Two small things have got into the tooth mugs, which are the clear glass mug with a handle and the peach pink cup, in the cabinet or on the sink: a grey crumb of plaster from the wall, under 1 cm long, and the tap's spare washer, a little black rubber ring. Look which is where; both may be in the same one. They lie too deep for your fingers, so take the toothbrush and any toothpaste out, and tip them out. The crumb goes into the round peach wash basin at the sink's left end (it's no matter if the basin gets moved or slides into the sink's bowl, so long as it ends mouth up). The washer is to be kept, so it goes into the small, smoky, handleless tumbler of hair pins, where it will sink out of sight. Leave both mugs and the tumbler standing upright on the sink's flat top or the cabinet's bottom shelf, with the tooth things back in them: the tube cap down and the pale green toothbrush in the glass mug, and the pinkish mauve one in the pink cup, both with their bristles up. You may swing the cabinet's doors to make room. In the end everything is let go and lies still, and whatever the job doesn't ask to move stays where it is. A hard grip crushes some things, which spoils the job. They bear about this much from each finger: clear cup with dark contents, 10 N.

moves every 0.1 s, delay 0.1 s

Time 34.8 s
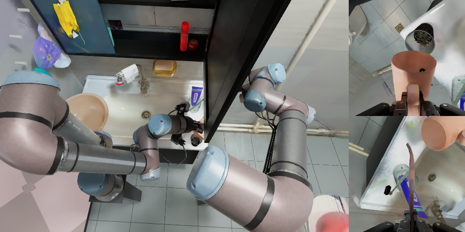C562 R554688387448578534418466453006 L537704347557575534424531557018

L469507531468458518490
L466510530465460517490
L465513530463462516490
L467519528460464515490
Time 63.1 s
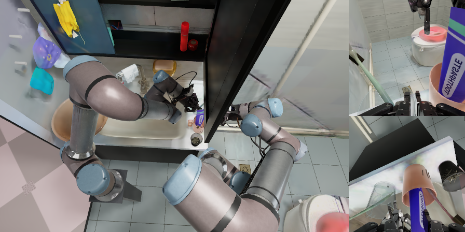C562 R554709363443576530442489419040 L542729379572565475464505407010

R513501539477547507500
R508502539480548510500
R504503538483549512500
R502504538484549513500
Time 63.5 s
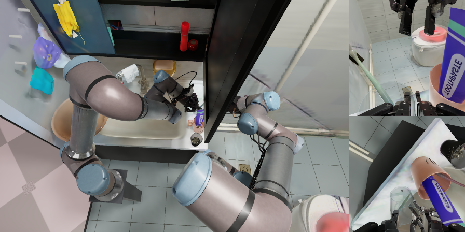C562 R557709372452580537417472451040 L542729378572564475464505407010

R500505537485550513500
R500505537485549513500
R500505537486549513500
R500505534487546513500
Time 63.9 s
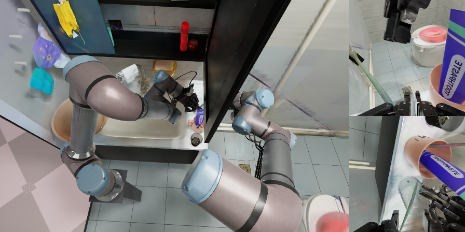C562 R557710381460580545409459492040 L543728379572564475464505407010

R500504532488543512500
R500503523491531509500
R500501516494521506500
R500501509497512503500
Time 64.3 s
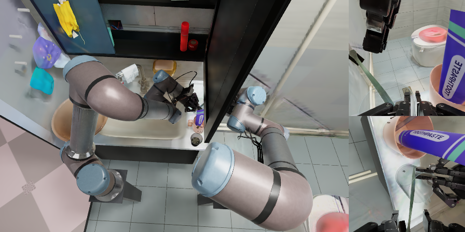C562 R557711388468581548415453523040 L543728379572564475464505407010

R500500505498506501500
R500500503
hold
hold
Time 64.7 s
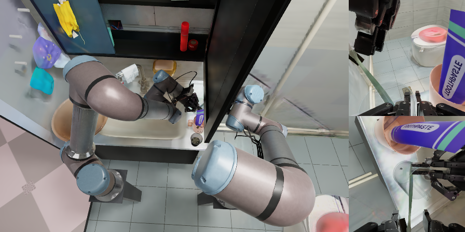C562 R557711389470582549418452530040 L543728379572564475464505407010

hold
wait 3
R498506501500501501500
R495512504499502502500
R492521507499504503500
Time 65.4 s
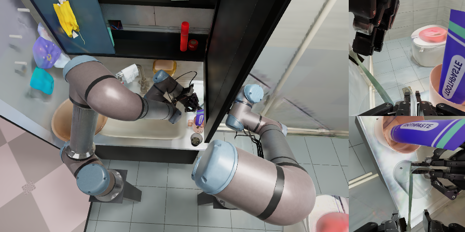C562 R557712390470582549418452531040 L543728379572564475464505407010

R489528510498505504500
R488530512498505503500
R488531514498504503500
R490525512499502502500
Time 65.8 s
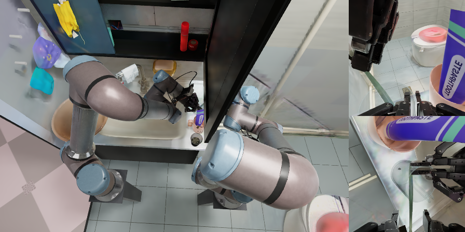C562 R554718393470582549421450535040 L542728379572564475464505407010

R493519509
R496511505
R498505502
R499502500500500500461
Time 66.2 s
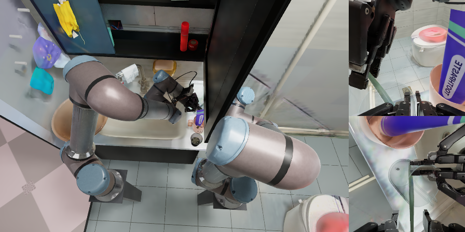C562 R553722395469582549421450535040 L542728379572564475464505407010

R499501500500500500461
R499500499500500500461
R499501499
R500501499500500500472
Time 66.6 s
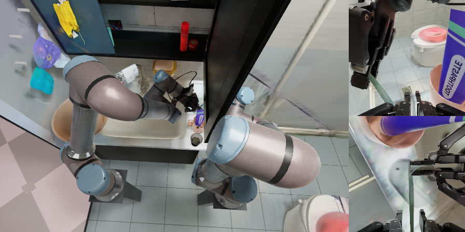C562 R553722395469582549421450535014 L542728379572564475464505407010

R500501499500500500486
R505490503500501500494
R509479506500501500494
R517462511500500500494
